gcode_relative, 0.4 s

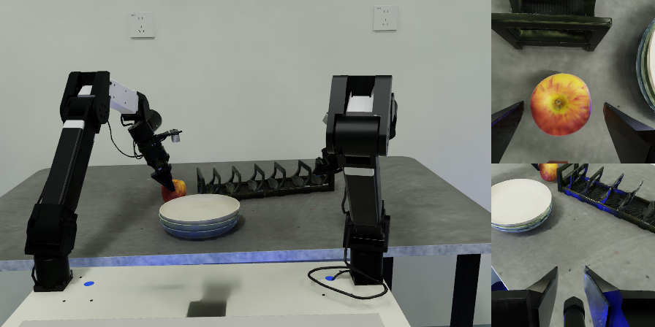R 219 -246 158, 52 58 -62, 74 -67 -1, 25. L 457 146 58, 7 -41 -91, -98 -22 2, 87. Camera -827 -90 467, 96 2 -27, 1 -100 -3

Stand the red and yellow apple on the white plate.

T1 G91 G1 X0.0 Y0.0 Z0.0 A0.0 B0.0 C0.0 S26.2
T2 G91 G1 X2.0 Y-4.1 Z-11.3 A0.0 B0.0 C0.0 S87.4
